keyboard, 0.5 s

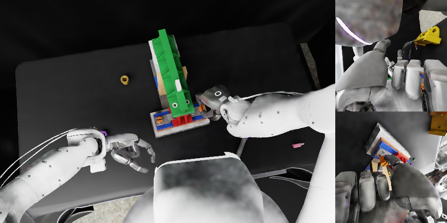R 127 991 249, -17 98 -3, 24 1 -97, 17, tips -41 -83 194, -39 -109 194, -23 -78 94, -2 -80 88, 17 -86 79. L -61 899 38, 68 23 -70, 42 65 63, 36, tips -54 73 191, -52 120 192, -27 82 91, -7 83 86, 12 89 76. Camera 1101, 0 97 23, 100 0 0

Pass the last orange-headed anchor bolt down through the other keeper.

R> f4 x8 L> z2
